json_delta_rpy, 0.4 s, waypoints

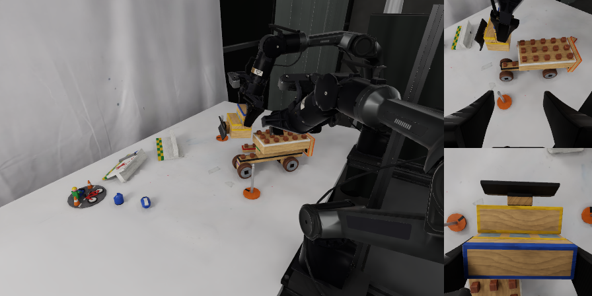R 348 8 184, 23 20 -95, 68 -73 1, 95. L 161 134 233, 56 -53 -64, -71 -71 -4, 62. Camera -47 715 497, 50 -73 -47, -83 -56 0

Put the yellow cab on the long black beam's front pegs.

{"right": {"position": {"x": -38.0, "y": 28.0, "z": -22.0}, "rotation": {"roll": -0.9, "pitch": 2.5, "yaw": 6.4}, "grip": 0.54}, "left": {"grip": 0.63}}
